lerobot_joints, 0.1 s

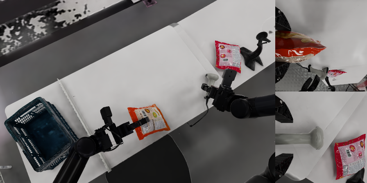R joints -64 -84 122 -115 -127 -34 -44, 304 -520 82, 35 -41 -84, -77 -64 -1, 66. L joints -49 32 -78 -81 117 40 3, 346 -98 116, -5 -83 -56, -16 -55 82, 63. Camera 225 17 1068, 27 -17 -95, -54 -84 0
{"right_j1.pos": -64.1, "right_j2.pos": -84.2, "right_j3.pos": 122.0, "right_j4.pos": -114.8, "right_j5.pos": -126.8, "right_j6.pos": -34.2, "right_j7.pos": -43.8, "right_grip.pos": 69, "left_j1.pos": -48.5, "left_j2.pos": 31.7, "left_j3.pos": -78.3, "left_j4.pos": -80.8, "left_j5.pos": 116.9, "left_j6.pos": 39.8, "left_j7.pos": 2.9, "left_grip.pos": 66}

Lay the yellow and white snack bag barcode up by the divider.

{"right_j1.pos": -62.7, "right_j2.pos": -79.9, "right_j3.pos": 122.2, "right_j4.pos": -108.0, "right_j5.pos": -130.6, "right_j6.pos": -34.2, "right_j7.pos": -39.8, "right_grip.pos": 69, "left_j1.pos": -48.8, "left_j2.pos": 31.1, "left_j3.pos": -79.4, "left_j4.pos": -77.1, "left_j5.pos": 114.4, "left_j6.pos": 40.7, "left_j7.pos": -0.8, "left_grip.pos": 82}
